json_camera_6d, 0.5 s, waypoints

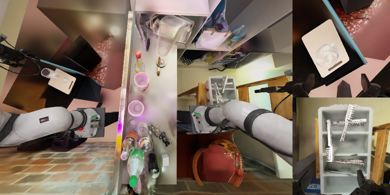R 798 -40 570, -4 10 99, 100 0 4, 90. L -839 -254 614, -5 9 99, 79 -61 10, 89. Camera 905, 3 -14 -99
{"right": {"position": [0.798, -0.040, 0.570], "rotation": [-0.003, -0.994, 0.105, 0.999, 0.001, 0.043], "gripper": 0.090}, "left": {"position": [-0.839, -0.254, 0.614], "rotation": [-0.616, -0.787, 0.040, 0.786, -0.610, 0.098], "gripper": 0.089}}

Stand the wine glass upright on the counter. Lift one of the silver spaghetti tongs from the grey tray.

{"right": {"position": [0.811, -0.031, 0.573], "rotation": [-0.020, -0.991, 0.132, 0.999, -0.017, 0.028], "gripper": 0.090}, "left": {"position": [-0.898, -0.253, 0.672], "rotation": [-0.672, -0.736, 0.079, 0.740, -0.663, 0.117], "gripper": 0.089}}
